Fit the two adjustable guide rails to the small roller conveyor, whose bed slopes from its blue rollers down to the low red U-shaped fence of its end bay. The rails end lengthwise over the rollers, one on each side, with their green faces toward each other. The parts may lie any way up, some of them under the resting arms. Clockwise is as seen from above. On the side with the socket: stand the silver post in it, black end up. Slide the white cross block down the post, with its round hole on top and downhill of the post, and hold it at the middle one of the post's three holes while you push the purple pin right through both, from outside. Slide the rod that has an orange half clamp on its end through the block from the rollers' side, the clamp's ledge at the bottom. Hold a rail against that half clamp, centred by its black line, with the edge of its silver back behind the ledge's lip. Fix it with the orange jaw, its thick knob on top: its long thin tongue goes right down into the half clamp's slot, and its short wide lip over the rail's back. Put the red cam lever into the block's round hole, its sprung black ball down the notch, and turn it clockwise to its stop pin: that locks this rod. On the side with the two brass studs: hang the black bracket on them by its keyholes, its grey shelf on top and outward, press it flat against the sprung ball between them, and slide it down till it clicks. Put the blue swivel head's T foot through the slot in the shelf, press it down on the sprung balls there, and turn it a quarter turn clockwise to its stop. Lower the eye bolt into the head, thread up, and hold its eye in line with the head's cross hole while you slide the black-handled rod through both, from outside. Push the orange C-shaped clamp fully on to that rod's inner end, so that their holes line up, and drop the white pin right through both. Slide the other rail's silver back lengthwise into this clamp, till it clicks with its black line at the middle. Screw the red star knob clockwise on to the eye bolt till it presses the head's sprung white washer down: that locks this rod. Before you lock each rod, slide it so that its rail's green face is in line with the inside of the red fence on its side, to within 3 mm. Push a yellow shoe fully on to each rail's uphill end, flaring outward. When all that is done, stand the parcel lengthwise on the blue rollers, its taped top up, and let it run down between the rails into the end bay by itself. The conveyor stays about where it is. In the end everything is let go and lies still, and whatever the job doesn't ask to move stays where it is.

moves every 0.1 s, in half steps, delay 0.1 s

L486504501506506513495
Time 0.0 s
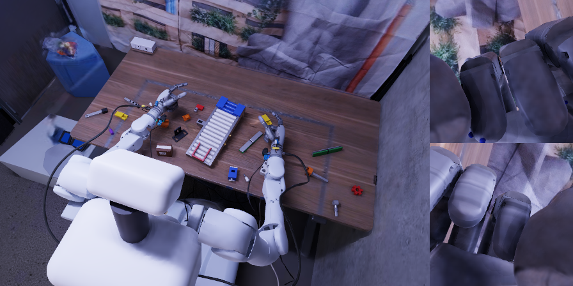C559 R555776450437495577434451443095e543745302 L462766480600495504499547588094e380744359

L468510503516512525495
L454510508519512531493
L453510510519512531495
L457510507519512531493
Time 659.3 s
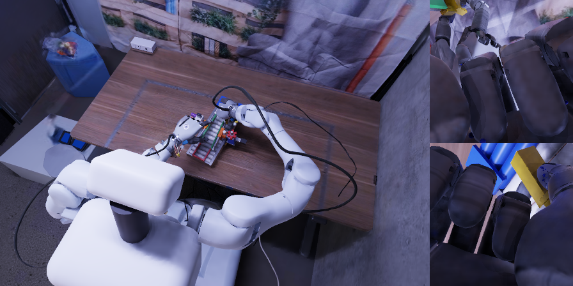C559 R513779456533580550576509436010e563705340 L488771427536575555528435570064e369746332

L486520504503506502500
L489516503503506502500
L489514503502506501500
L488514505503506499500
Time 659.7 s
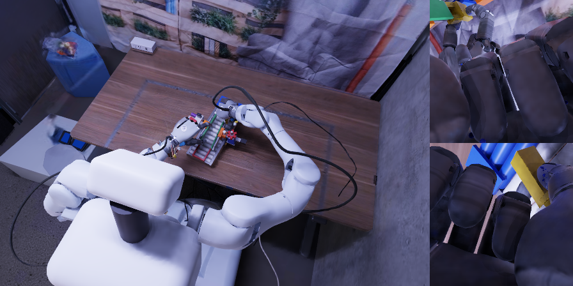C559 R513779456533580550576509436010e563705340 L486774427538574555532434568064e367744333

L491512504
L494508503
hold
hold
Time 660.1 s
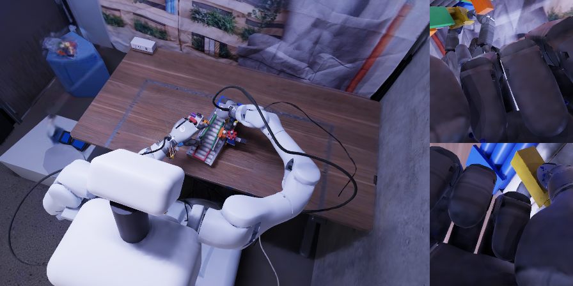C559 R513779456533580550576509436010e563705340 L485776428540574555533433566064e366744334

hold
R498500499
R499498497500500496493
R499498495499500493493
R497498494499500493493
R499498495499500495493
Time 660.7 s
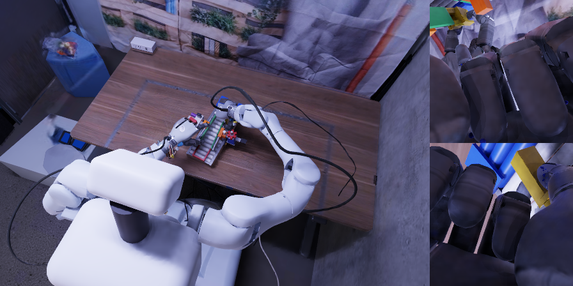C559 R513779455535579550577506436010e563704340 L484776428540574555533433566064e366744335

R499500495499500495493
hold
hold
hold
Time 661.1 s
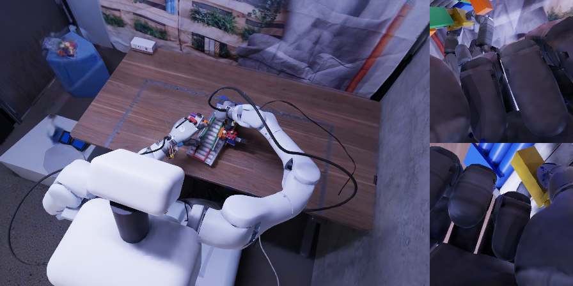C559 R512779455537578550577504436010e563704340 L484776428540574555533433566064e366744335

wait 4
R498502499499500497493
R499502497
R498500496
R499500497
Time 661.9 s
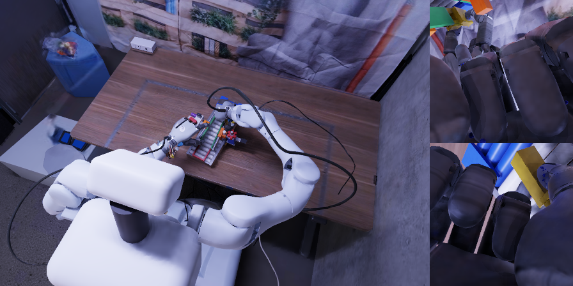C559 R512779454538578549577503436010e563704341 L484776428540574555533433566064e366744335

R500500496
R500502496
R500502496
R500502496
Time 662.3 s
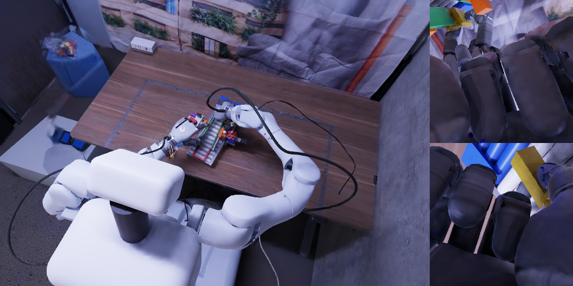C559 R512779454538578549577503436010e563704340 L484776428540574555533433566064e366744335

R500502496
R500502496
hold
hold
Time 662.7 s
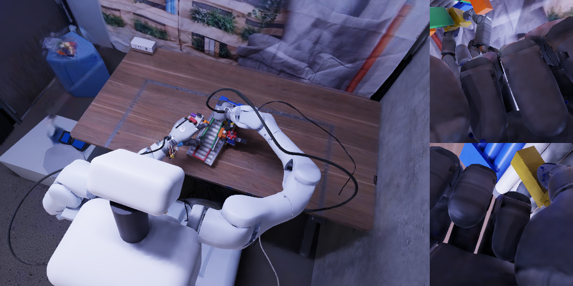C559 R511779453538578549577502436010e564704340 L484776428540574555533433566064e366744335

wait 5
R499500497
R499500495
R497500494
R497500494
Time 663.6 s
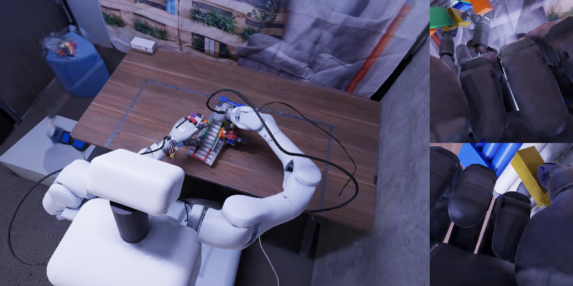C559 R511779452538578549577503436010e564705339 L484776428540574555533433566064e366744335

R497500494
R497502494
R497502494
R496500495
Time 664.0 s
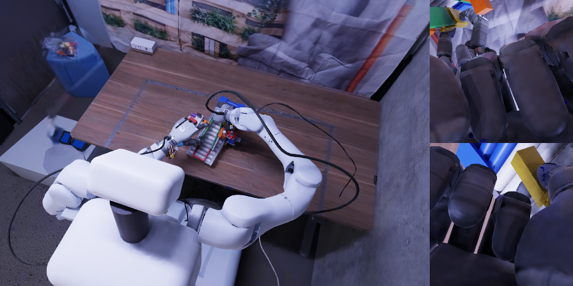C559 R511779451538578549577503436010e564705338 L484776428540574555533433566064e366744335

hold
hold
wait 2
R499500497
R499500497
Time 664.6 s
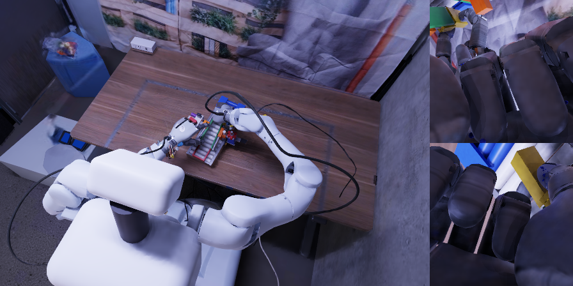C559 R510779450538578549577503436010e565705338 L484776428540574555533433566064e366744335

R499502495
R499502495
R499502495
R498502496
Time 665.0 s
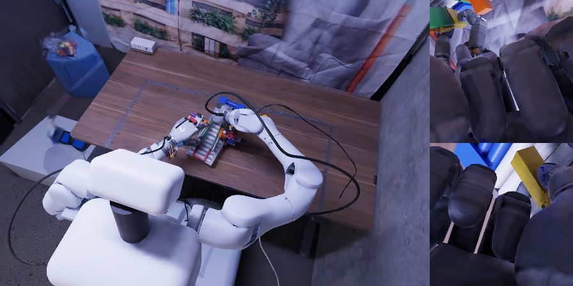C559 R510779450538578549577503436010e565705337 L484776428540574555533433566064e366744335

R498502496
R498502496
hold
hold
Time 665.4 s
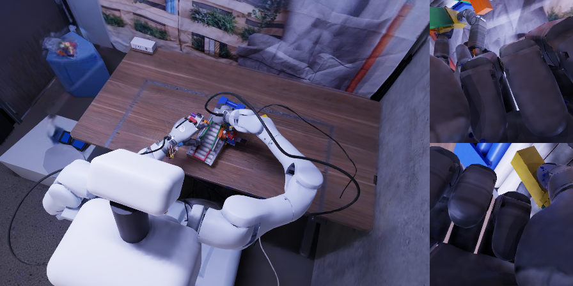C559 R510779449538578549577503436010e565705337 L484776428540574555533433566064e365743335

hold
L502496497505510507500
L506490494508518514500
L505484496511520518494
L505482496512522519494
L506484494511524520494
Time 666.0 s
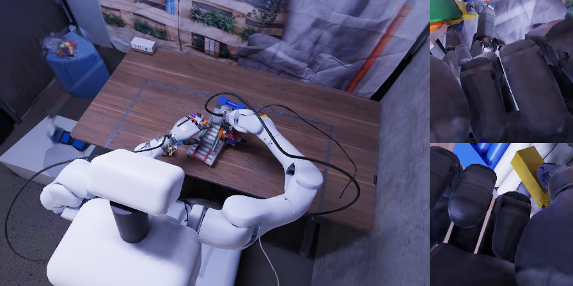C559 R510780449538578549577503436010e565705337 L486774426540574554546433558062e362740340

L505484496513524521500
L506484497513526521495
L507486495514528524500
L506488497514528524495
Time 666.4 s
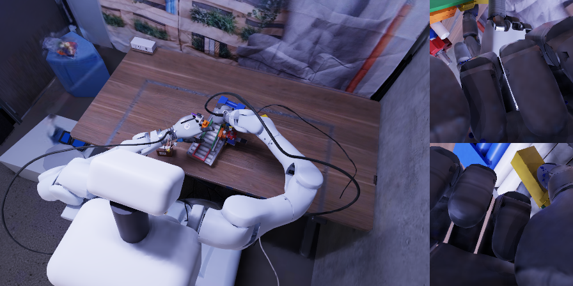C559 R510780449538578549577503436010e565705337 L487772424539576553563436545055e359735349

L509490496515528522500
L509494496513526521495
L508496498513526521500
L506498497514528524494
